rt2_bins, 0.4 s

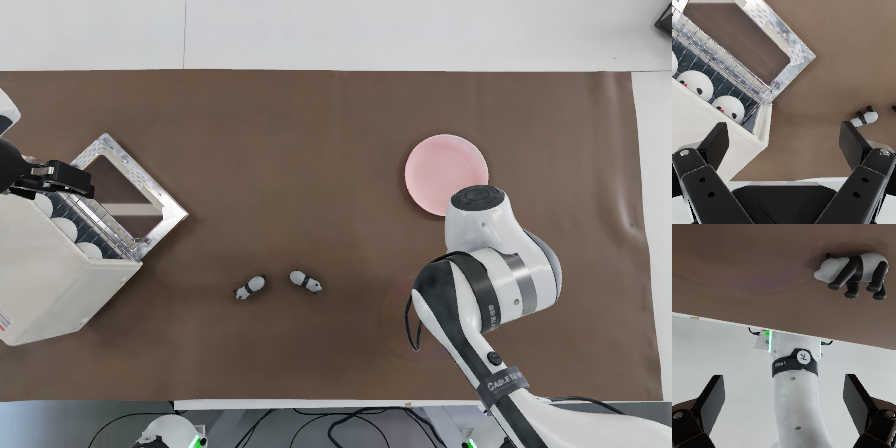R 312 -274 146, -66 -22 -72, 32 -95 0, 88. L 556 413 325, -9 -2 -100, -1 -100 2, 88. Camera 448 -7 879, 11 0 -99, 0 -100 0

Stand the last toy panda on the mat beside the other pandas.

0 129 120 93 123 138 134 0 128 128 128 128 128 128 0
